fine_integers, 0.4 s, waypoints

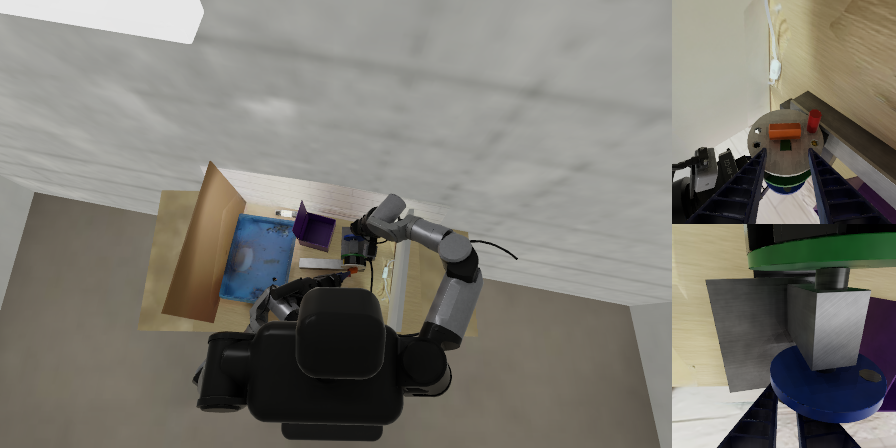R 433 -107 75, 1 17 -98, 1 98 17, 17. L 273 -47 111, 39 -71 -59, 1 64 -76, 42. Camera 66 -12 1362, 30 0 -95, 2 -100 1
43279,-10689,7502,222,31232,2723,1683,27308,-4678,11081,-2255,25062,-11674,4198

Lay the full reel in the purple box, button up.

43279,-10690,7502,231,31232,2725,0,28077,-5402,10897,-2519,24488,-11784,4260
